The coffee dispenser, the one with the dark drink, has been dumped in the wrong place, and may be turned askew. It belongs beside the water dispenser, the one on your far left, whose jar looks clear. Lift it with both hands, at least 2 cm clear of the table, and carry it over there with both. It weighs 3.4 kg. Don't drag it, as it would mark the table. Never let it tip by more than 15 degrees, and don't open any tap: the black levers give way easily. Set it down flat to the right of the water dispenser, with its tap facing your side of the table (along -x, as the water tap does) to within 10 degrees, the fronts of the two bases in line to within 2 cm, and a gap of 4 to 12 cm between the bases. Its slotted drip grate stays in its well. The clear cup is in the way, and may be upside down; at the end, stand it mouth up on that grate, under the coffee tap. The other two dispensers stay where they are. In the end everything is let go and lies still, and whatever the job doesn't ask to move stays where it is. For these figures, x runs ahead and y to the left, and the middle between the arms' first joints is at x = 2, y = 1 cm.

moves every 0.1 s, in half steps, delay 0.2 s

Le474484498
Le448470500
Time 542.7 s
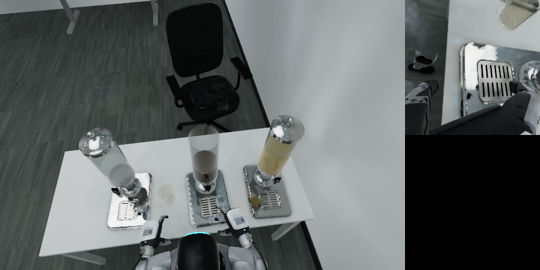C556 R504781322438577518488468594096e541745241 L444793313562575525476488596096e441743230

Le433460505
L500498504e435462513
Le447468516
hold
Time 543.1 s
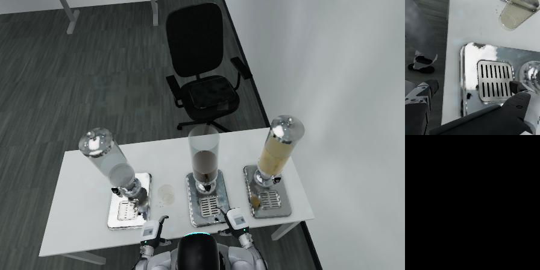C556 R504781322438577518488468594096e541745241 L444793313561575523478488597096e433739230

hold
hold
hold
hold
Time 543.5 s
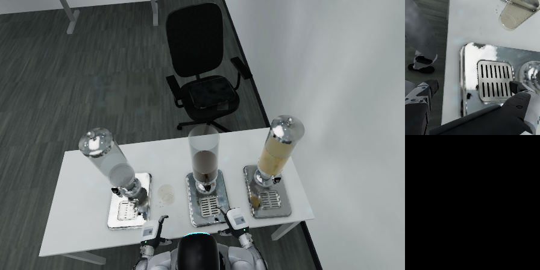C556 R504781322438577518488468594096e541745241 L444793313562575525476488596096e428736231

hold
L491498511501494492500
L482496525503486484500
L471496536504478476500
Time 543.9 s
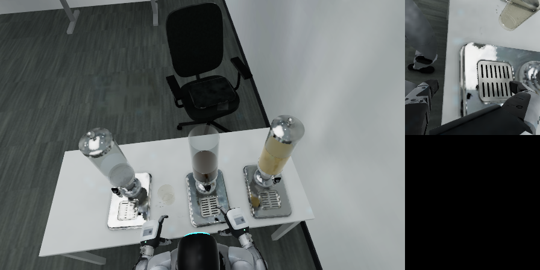C556 R504781322438577518488468594096e541745241 L444793313562574525475488596096e427736232

L465494545506474472500
L460494551506474470500
L458494553504474470500
L458492559504474470500
